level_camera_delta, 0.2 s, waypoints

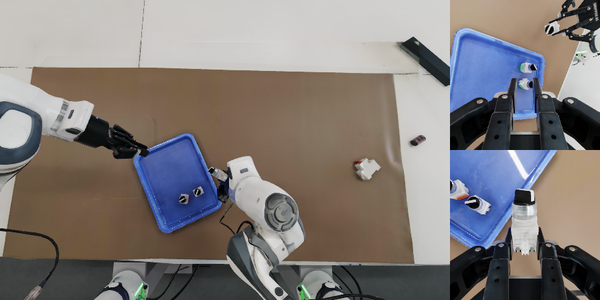R 9 717 16, -30 93 22, 50 -4 86, 29. L -229 608 89, 63 74 -24, 44 -60 -67, 21. Camera 870, 2 99 15, 100 -2 0

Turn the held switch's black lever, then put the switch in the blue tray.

R453488516501501509471 L523511511503512485499
